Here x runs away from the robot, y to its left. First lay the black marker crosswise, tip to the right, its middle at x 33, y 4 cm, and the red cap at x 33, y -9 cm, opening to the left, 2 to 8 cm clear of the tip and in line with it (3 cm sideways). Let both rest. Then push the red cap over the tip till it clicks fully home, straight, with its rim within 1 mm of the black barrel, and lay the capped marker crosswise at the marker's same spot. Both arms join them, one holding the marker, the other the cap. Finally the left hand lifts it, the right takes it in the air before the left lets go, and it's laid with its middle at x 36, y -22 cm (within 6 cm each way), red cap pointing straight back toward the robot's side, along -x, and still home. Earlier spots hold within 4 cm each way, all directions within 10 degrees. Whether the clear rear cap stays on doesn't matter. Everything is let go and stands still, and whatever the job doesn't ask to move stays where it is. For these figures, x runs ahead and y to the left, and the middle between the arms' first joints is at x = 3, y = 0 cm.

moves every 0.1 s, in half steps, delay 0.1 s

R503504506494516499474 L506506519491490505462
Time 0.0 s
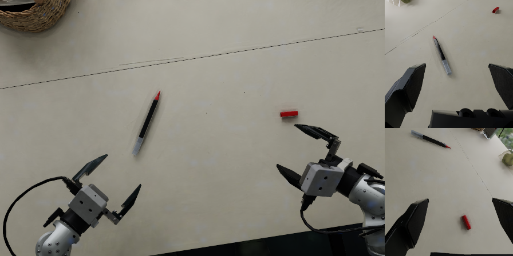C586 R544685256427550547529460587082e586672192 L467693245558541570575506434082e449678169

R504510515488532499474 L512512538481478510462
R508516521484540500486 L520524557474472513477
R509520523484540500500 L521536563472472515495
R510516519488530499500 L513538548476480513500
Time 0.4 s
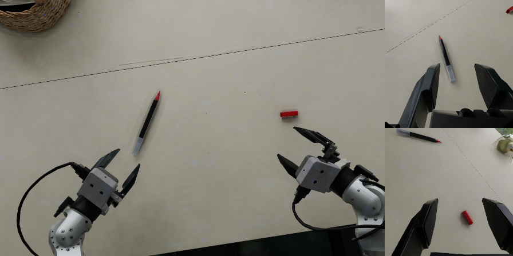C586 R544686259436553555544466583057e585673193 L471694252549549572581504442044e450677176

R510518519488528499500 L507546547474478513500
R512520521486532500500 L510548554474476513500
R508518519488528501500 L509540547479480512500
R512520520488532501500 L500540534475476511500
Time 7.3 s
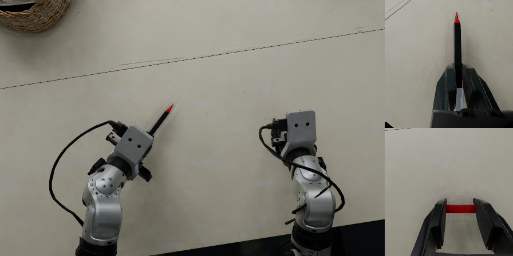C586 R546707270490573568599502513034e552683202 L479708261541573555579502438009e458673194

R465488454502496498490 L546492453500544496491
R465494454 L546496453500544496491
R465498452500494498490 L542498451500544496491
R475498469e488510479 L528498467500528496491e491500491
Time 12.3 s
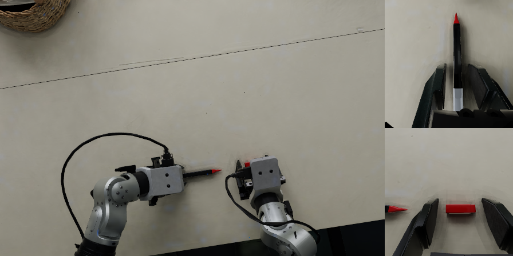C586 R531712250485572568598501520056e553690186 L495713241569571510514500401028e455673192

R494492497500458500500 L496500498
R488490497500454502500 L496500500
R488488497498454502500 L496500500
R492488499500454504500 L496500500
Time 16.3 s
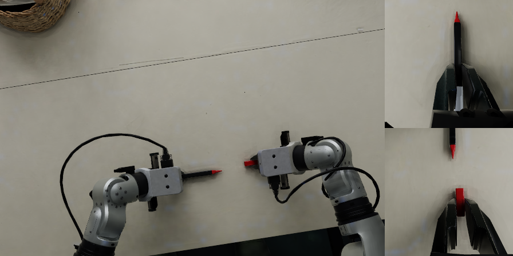C586 R532711248430571488485502599010e573667210 L495713241569571511514501401009e455673191

R500500500500500500491 L500500500500500500492
R491484495 L500490500
R481468492 L500480500
R471470487 L502478500
R471484487 L504480502
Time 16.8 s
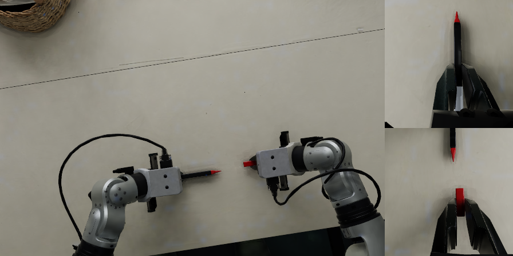C586 R530708248431572488485502599010e574667210 L494712240569572511515500401009e454672191

R477494489 L504484504
R483498490 L502484504
R481500488 L502484504
R481500488 L504484504
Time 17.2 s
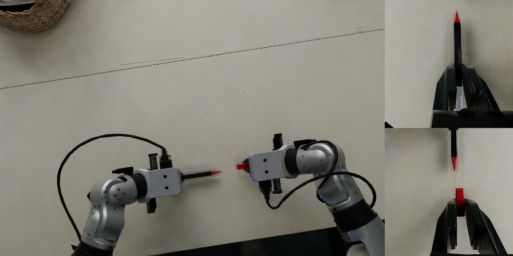C586 R527706247431572489485501599010e574666210 L494710240569572510515500401009e454672191

R483500488 L504486504
R487502490 L504490504
R493502491 L502492504
R495502493 L502492504
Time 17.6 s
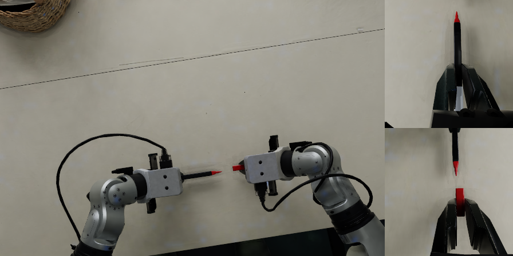C586 R525706246431572489485501599010e574667210 L494709240569572510515500401009e454671191

R497502494 L502492504
R496502496 L502494504
R496502496 L502496502
R498502496
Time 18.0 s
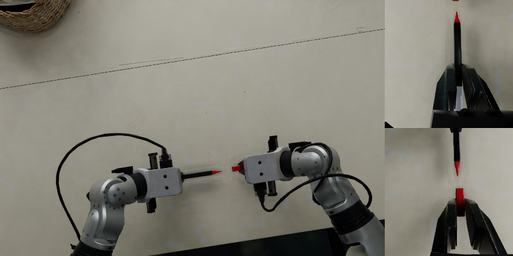C586 R525706246431571489485501599010e574667210 L495708241569572511515500401009e454671191

R498502496
hold
hold
hold
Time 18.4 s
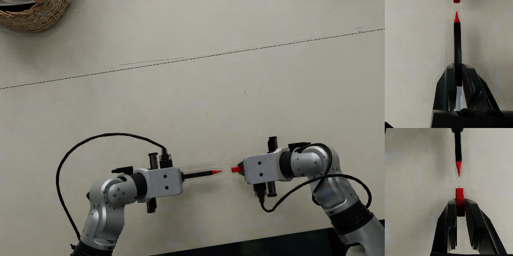C586 R525706245431571488485502599010e574667210 L495708241569571511515501401009e454671191

hold
R494500499
R490502499
R486502498
R484500498
R478498499
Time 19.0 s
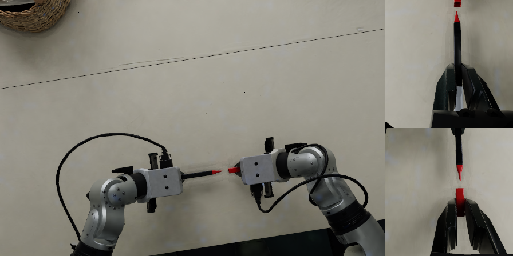C586 R523707245430571488485503599010e573667210 L495708241569571511515501401009e454671191

R474498499
R470498498
R474498499
R484498500
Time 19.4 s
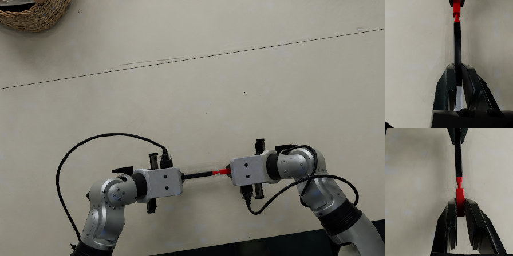C586 R518707244430570487485503599010e571668210 L495708240569571510514500401009e454671191

R488498501
R486498502
R484498502
R486498502
